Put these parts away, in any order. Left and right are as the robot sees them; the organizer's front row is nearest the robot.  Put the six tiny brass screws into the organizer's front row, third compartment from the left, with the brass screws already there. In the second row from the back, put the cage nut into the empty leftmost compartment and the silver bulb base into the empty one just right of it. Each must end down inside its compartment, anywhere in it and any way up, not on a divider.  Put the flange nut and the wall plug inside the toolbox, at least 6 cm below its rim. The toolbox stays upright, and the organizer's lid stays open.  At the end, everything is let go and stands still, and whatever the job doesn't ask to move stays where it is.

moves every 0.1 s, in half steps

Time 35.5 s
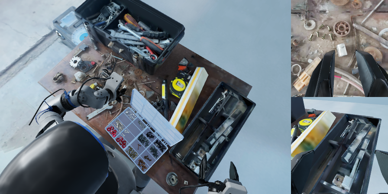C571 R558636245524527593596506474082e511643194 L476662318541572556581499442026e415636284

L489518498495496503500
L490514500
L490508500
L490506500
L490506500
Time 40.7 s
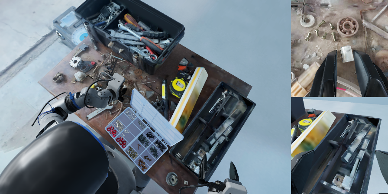C571 R558636245524527593596506474082e511643194 L476669321540571558583499444017e416638282

L500500500500500500481
L500500500500500500487
L500500500500500500487
L500500500500500500487
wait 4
L500496500
L500490500500502497490
L499482498500506497490
L498474497502508496490
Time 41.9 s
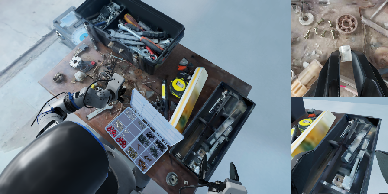C571 R558636245524527593596505474082e511643194 L476668320541572556581499442014e415637282

L497466495502512496490
L497462492502516496490
L497458482502526499490
L497458475500532500490
L497464468500538503490
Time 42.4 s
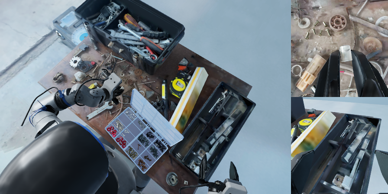C571 R558636245524527593596506474082e511643194 L474662315550573547570499429014e411631284

L496470463499540506490
L498476462499542508490
L498480462500542510490
L498484462498542511490
L498486462498542511490
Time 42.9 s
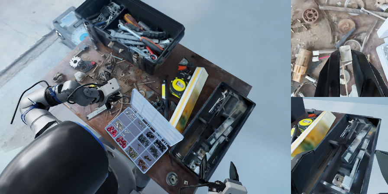C571 R558636245524527593596505474082e511643194 L473660305556579526544499410014e407623286

L499488464498542511490
L500490466500540510490
L500492466500540510490
L503494462498540511490
L506496459498542511490
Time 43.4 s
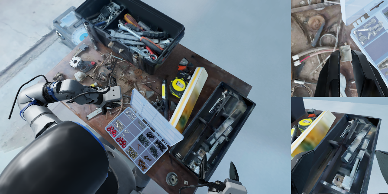C571 R558636245524527593596505474082e511643194 L474658296556583507516498401014e408618289

L509498457495542511490
L510500454494542509490
L514500454493542507490
L519500450492542503490
L525498451494542502490e536498526
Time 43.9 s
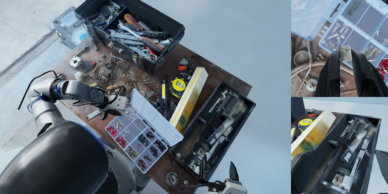C571 R558636245524527593596505474082e511643194 L478657284550585483480492402014e416619295

L526500450493540500490e540498526
L529500451492540499490
L520502466493526497490
L518502477498522497490
L521502481499520498490
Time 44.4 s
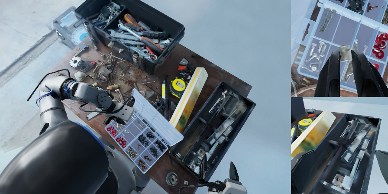C571 R558636245524527593596505474082e511643194 L482657275544583466456487411014e423620299

L527500479498522497490
L518502487499516498490e522490511
L513506494500512500490e514488510
L514506495500510497490
L515506494500508497490
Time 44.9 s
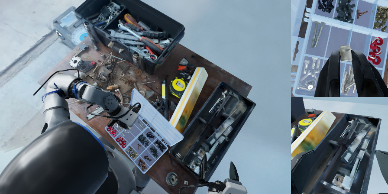C571 R558636245524527593596505474082e511643194 L484658271539582459446485417014e428620301

L515504497500508497490
L516502499500508497490
L516504501500506497490
L514504500502506496490
L512500504502504496490
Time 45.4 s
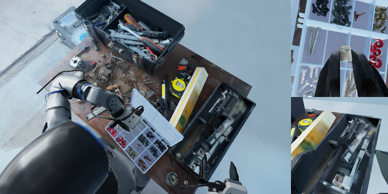C571 R558636245524527593596505474082e511643194 L486660269536582455441483421014e431621302

L511496505
L510494508
L510494508
L510494508
L510494508504500495490
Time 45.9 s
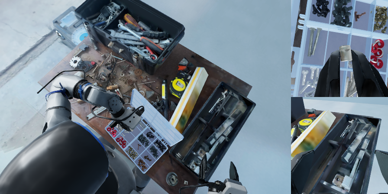C571 R558636245524527593596505474082e511643194 L486660269536582456440484422014e431621302

L508496504
L504498502
hold
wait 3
L506504501
L508508501
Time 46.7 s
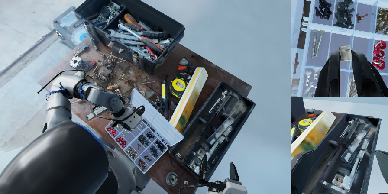C571 R558636245524527593596505474082e511643194 L487660269537582456440485422013e432621302

L510510500
L507508500
L504508499
L503510500
L502512499
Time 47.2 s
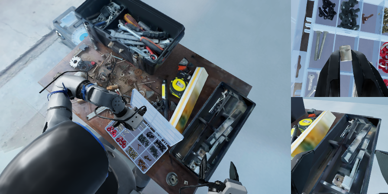C571 R558636245524527593596505474082e511643194 L489662270537582457440486421013e433622302

L500512497
L499508496
L500504497
hold
hold
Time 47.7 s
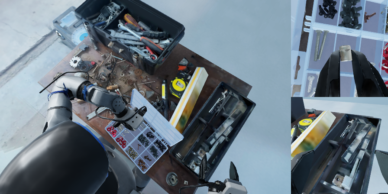C571 R558636245524527593596505474082e511643194 L489663270537582457440486421013e433623302

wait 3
L499500498500500500514
L499500498500500500508
L499500498500500500505
hold
hold
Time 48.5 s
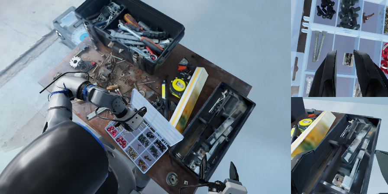C571 R558636245524527593596505474082e511643194 L489663269537582456440485422021e433623302

hold
hold
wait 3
L492482510500494497490
L487464519504490495490
L473454538507480495494
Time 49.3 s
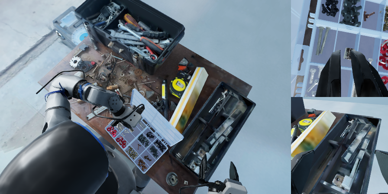C571 R558636245524527593596505474082e511643194 L487660272540582460443488419012e429620301

L468454549508474497500
L464462564507468500500
L466468567507466500500
L478478552506474498500
L483484556504474499500
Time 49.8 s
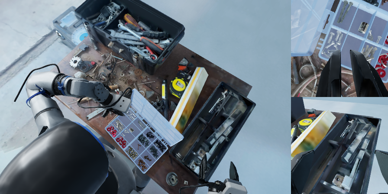C571 R558636245524527593596505474082e511643194 L480654285547585475462494408012e417611298

L483490566506470501500
L483494560504472502500
L486498564503472500500
L486504571503468500500
L486506568503470500500
